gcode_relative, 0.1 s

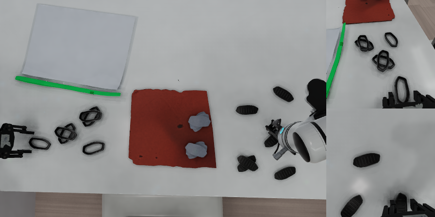R 286 -359 23, 0 -1 -100, -71 -71 0, 32. L 256 301 31, -4 -56 -83, -100 9 -1, 44. Camera 282 -191 843, 9 14 -99, 3 -99 -14

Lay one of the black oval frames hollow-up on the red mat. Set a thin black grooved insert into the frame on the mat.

T1 G91 G1 X0.3 Y-0.3 Z-1.1 A0.0 B0.0 C0.0 S31.7
T2 G91 G1 X0.2 Y-1.4 Z-1.0 A0.0 B0.0 C0.0 S43.0
